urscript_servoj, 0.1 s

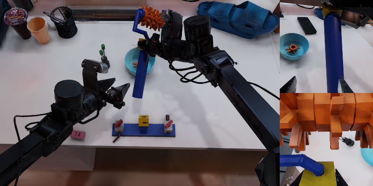R joints 23 111 100 -16 -32 36, 478 21 254, 46 79 -40, 37 -58 -72, 34. L joints -27 75 47 7 11 -18, 367 92 216, 73 -58 -36, -46 -80 38, 50. Camera 17 -3 843, 46 5 -89, 5 -100 -3
servoj([0.4064, 1.9416, 1.7498, -0.2709, -0.5542, 0.6281]) # right
rq_move(156) # right
servoj([-0.4678, 1.3106, 0.8241, 0.1212, 0.1989, -0.3112]) # left
rq_move(109) # left

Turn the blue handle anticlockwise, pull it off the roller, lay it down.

servoj([0.3883, 1.9651, 1.8012, -0.3448, -0.5680, 0.6571]) # right
rq_move(188) # right
servoj([-0.5419, 1.3519, 0.8663, 0.1941, 0.1174, -0.4084]) # left
rq_move(105) # left
